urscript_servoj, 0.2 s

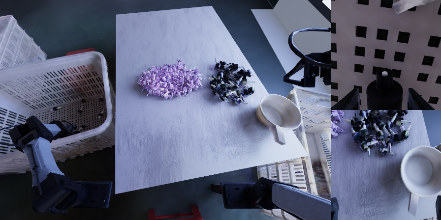R joints -12 77 99 -83 -6 -11, 279 -355 318, 49 -1 -87, -1 -100 0, 98. L joints 48 194 125 -15 -2 23, 299 647 -384, 6 10 -99, 42 -91 -7, 47. Camera 52 4 572, 46 0 -89, 1 -100 0
servoj([-0.2162, 1.3463, 1.7265, -1.4535, -0.0981, -0.1851]) # right
rq_move(0) # right
servoj([0.8343, 3.3832, 2.1840, -0.2594, -0.0284, 0.4076]) # left
rq_move(133) # left

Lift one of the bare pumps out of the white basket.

servoj([0.8351, 3.3955, 2.2095, -0.2775, -0.0263, 0.4098]) # left
rq_move(135) # left
